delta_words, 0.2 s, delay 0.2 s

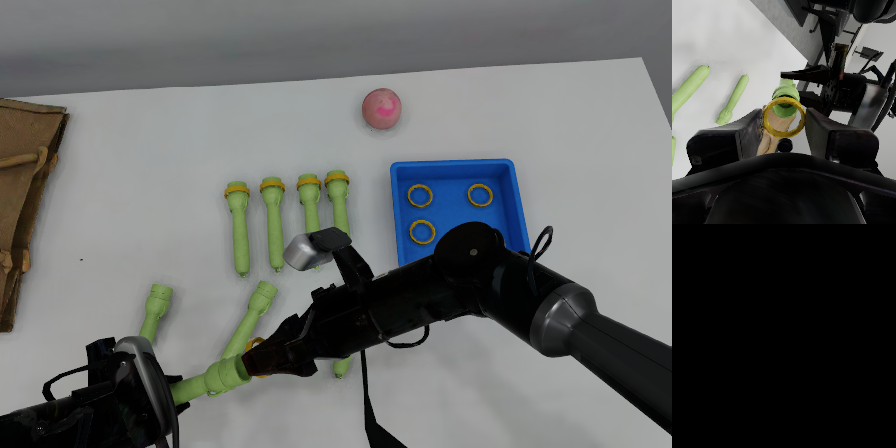R -66 519 77, -85 47 -25, -34 -84 -42, 39. L -173 575 40, 43 85 30, -35 -15 92, 22. Camera 747, 0 92 39, 100 0 0

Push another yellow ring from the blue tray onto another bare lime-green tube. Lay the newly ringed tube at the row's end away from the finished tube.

R left 8 down 3 near 2 tipleft 1 close 39 L right 2 up 3 away 1 tipaway 1 tipright 1 close 22
